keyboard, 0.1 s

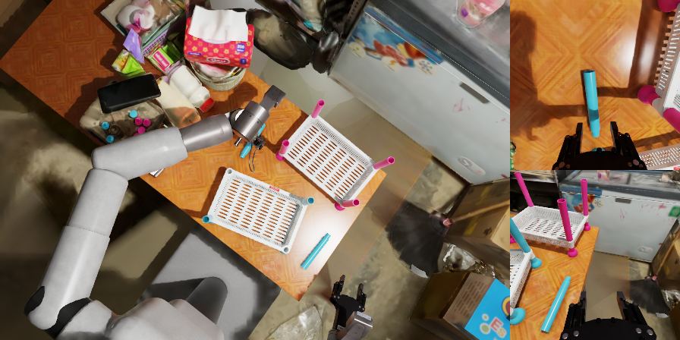R 266 1020 -179, 35 50 79, 91 0 -41, 47. L -13 1090 243, 3 100 2, 81 -2 -58, 43. Camera 1150, 0 99 14, 100 0 0

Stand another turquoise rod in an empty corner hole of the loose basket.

L> d1 f2 w1 q1 x1
